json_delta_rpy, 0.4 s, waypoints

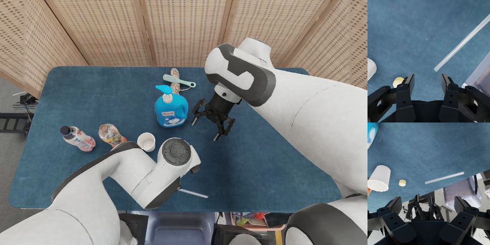R 401 -52 212, -55 34 -76, -53 -85 1, 85. L 246 65 111, -6 12 -99, -84 -55 -2, 44. Camera 158 2 881, 37 3 -93, 10 -99 1

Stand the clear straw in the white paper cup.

{"right": {"position": {"x": -0.1, "y": 0.0, "z": 0.0}}, "left": {"position": {"x": -39.0, "y": -97.5, "z": -17.5}, "rotation": {"roll": 4.6, "pitch": 4.5, "yaw": -28.7}}}
